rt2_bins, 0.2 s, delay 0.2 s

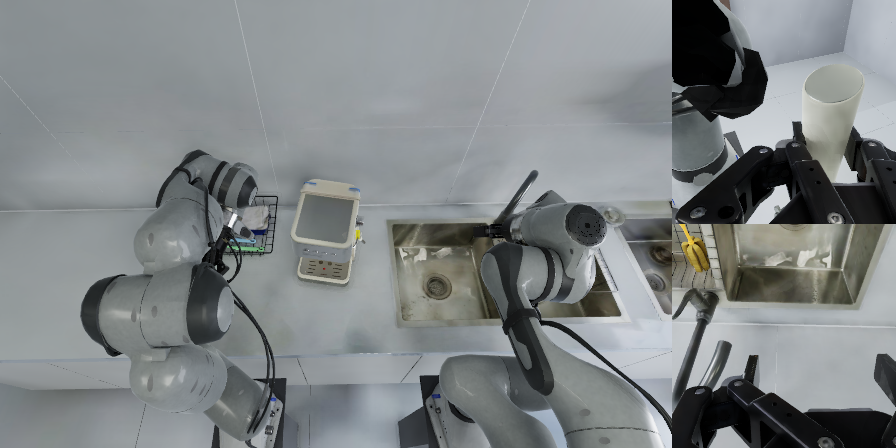R 349 -364 395, 50 0 -87, -2 100 -1, 88. L 231 415 336, -86 39 -33, 41 91 0, 32. Camera -135 48 1194, 54 0 -84, -2 -100 -1

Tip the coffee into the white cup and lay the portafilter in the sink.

0 128 128 128 128 128 128 0 131 111 128 119 125 125 255
